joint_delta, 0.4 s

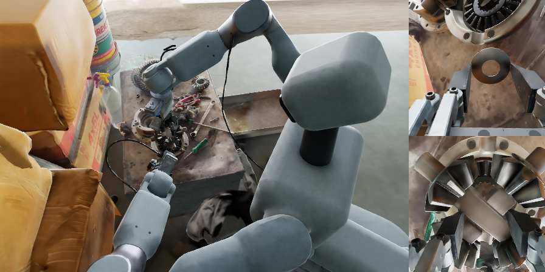R joints -120 -74 69 82 61 -29 -56, 525 -107 132, 0 0 -100, 100 9 0, 44. L joints -41 -41 98 -117 -57 20 -2, 485 19 102, 46 -56 -69, -88 -17 -44, 42. Camera 61 430 1016, 29 -54 -79, -88 -48 0

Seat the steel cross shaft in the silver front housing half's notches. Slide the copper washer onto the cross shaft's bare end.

R500500500500500500500456 L597568514405567403300493
